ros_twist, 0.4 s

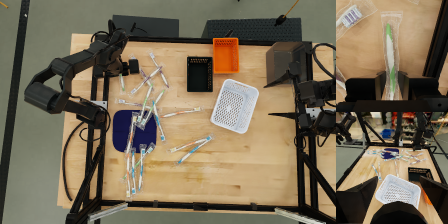R 57 -156 287, -13 84 -53, 99 14 -2, 80. L 203 374 12, -1 0 -100, -15 99 0, 18. Camera -48 154 873, 10 0 -100, 3 -100 0

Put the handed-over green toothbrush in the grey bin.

right_twist: {linear: {x: 0.000, y: 0.000, z: 0.000}, angular: {x: 0.00, y: 0.00, z: 0.00}}
right_gripper: {position: 0.080}
left_twist: {linear: {x: -0.001, y: 0.002, z: 0.008}, angular: {x: 0.01, y: 0.01, z: 0.01}}
left_gripper: {position: 0.000}
